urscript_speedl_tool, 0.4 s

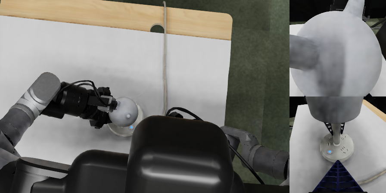R 10 1488 173, -78 54 31, 37 0 93, 0. L -60 1462 199, 83 54 -16, -20 0 -98, 22. Camera 1586, 0 99 17, 100 0 0

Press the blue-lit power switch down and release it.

speedl(in_tool([0.001, 0.000, 0.048, 0.00, 0.00, 0.00]), a=5) # right
rq_move(255) # right
speedl(in_tool([-0.009, -0.044, 0.001, -0.04, 0.00, 0.01]), a=5) # left
rq_move(255) # left
